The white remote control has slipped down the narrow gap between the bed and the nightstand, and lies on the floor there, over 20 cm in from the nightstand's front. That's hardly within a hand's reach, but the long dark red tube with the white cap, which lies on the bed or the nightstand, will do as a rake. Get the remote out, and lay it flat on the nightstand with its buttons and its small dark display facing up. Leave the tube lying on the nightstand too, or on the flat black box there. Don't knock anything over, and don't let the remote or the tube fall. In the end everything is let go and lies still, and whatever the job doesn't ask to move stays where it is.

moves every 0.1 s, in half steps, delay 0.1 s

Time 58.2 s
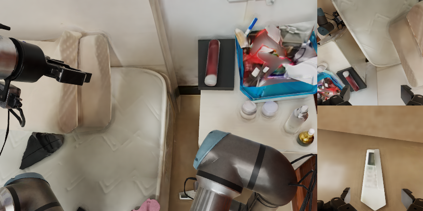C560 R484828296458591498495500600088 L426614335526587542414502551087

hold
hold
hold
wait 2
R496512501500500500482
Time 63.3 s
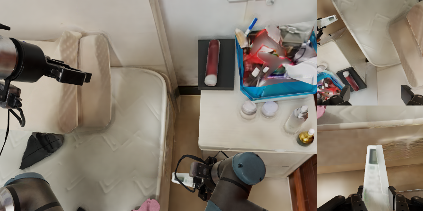C560 R489723291459591511528501596045 L426614335526587542414502551087

R512410530500570500490
R514416532502570500490
R514420534500570500490
R515422536502570500490
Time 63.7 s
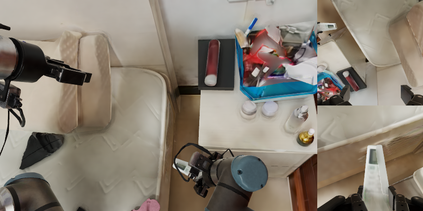C560 R490713295464591523555501584045 L426614335526587542414502551087

R513422536500570500490
R512422534500570500490
R512422534500570500490
R515422536502568500490
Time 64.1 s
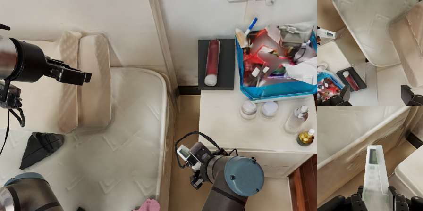C560 R492704299472591531576501564045 L426614335526587542414502551087

R515422536502568500490
R515420536502568500490
R515420536502570500490
R511438527502554500490
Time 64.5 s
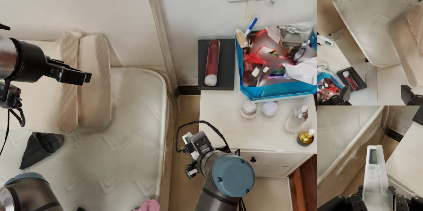C560 R494695303482591538592501540045 L426614335526587542414502551087

R507456519502536500490
R504474511502520500490
R503484506502510500490
R500490502
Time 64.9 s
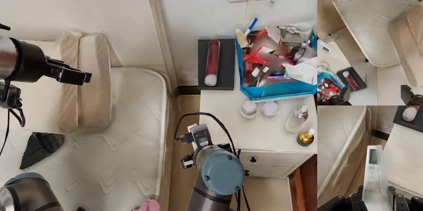C560 R494690305488591540596501527045 L426614335526587542414502551087

R500494502
R500496500
hold
hold
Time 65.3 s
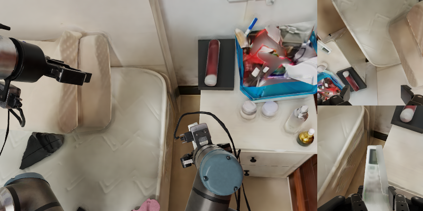C560 R495689306489590541597501525045 L426614335526587542414502551087

hold
hold
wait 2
R506506513498504500490
R524520553498514500490
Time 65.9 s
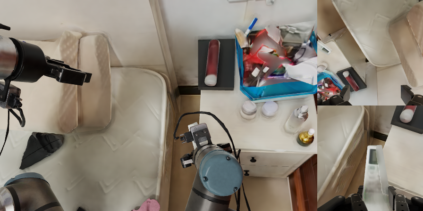C560 R495689306489590541597500525045 L426614335526587542414502551087

R545544604498528500490
R562572653498542498490
R567600683500550500490
R563616684500552500490
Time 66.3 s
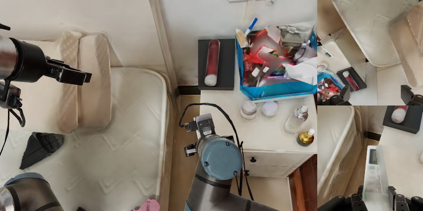C560 R500695318494591541599500513045 L426614335526587542414502551087

R550606654502544500490
R532580608502532500490
R518552566502520500490
R508528535500510500490
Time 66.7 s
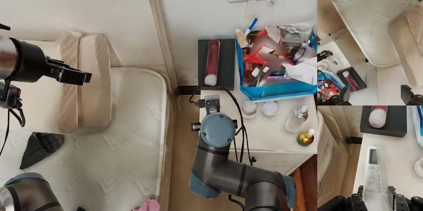C560 R506707335501591542600500496045 L426614335526587542414502551087

R505514517
R502506510
R501504506
hold
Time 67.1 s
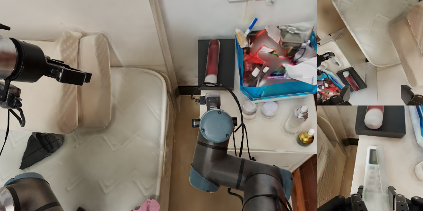C560 R506708337502591542600500495045 L426614335526587542414502551087

hold
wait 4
R500510498
R500522498
R500534498
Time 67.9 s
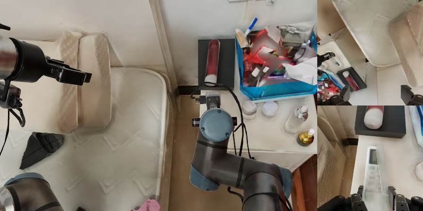C560 R506709338502591542600500494045 L426614335526587542414502551087

R500540498
R500532498500500500522
R500522498500500500522
R500512498500500500522
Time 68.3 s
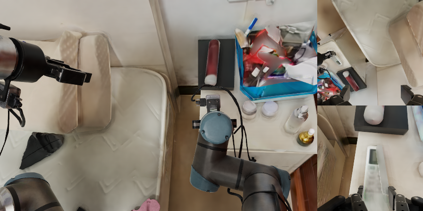C560 R506713338502591542600500494045 L426614335526587542414502551087

R502506498500500500522
R502504498500500500519
hold
hold
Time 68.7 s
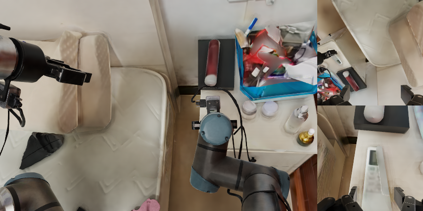C560 R506714337502591542600500494067 L426614335526587542414502551087

hold
hold
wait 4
R496452503500500500520
R494404503500500500520
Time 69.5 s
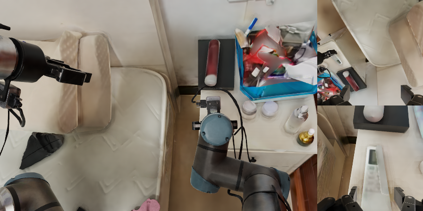C560 R506714337502591542600500494067 L426614335526587542414502551087

R487358504502500500520
R478328504502500500520
R480360502502500500508
R476354502
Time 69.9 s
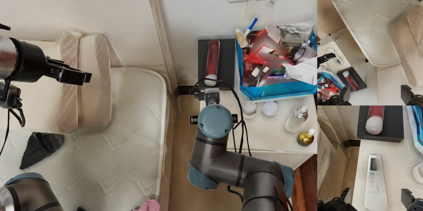C560 R505700338502591542600500494087 L426614335526587542414502551087

R472348501
R476378502
R482410501
R490446500
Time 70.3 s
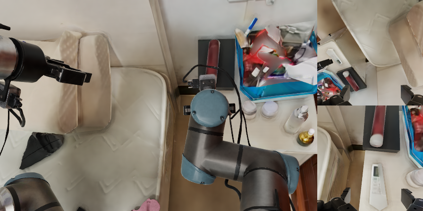C560 R502682338502591542600500494087 L426614335526587542414502551087

R494470501
R498484500
R498492502
hold
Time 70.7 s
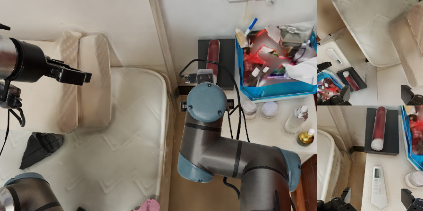C560 R501679338502591542600500494087 L426614335526587542414502551087

hold
hold
R502504500
R502504500
R502504500
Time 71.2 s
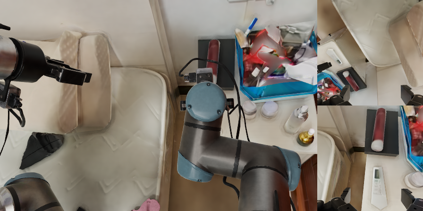C560 R501678338502590543600500494087 L426614335526587542414502551087

R500506498
R500506498
hold
hold
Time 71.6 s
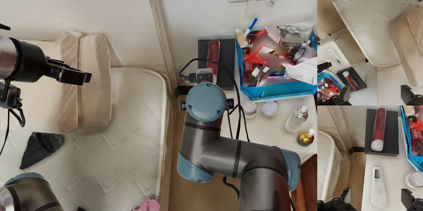C560 R501679338502591542600500494087 L426614335526587542414502551087

hold
hold
hold
hold
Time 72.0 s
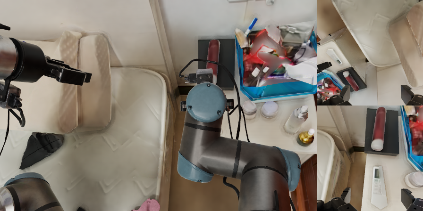C560 R501679338502591542600500494087 L426614335526587542414502551087

hold
hold
hold
hold
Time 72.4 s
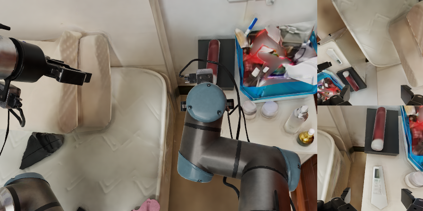C560 R501679338502591542600500494087 L426614335526587542414502551087

hold
hold
hold
hold
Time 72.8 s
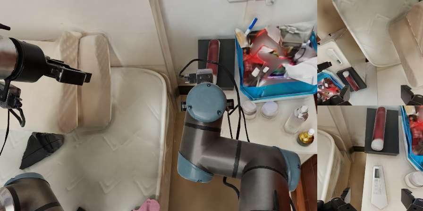C560 R501679338502591542600500494087 L426614335526587542414502551087

done
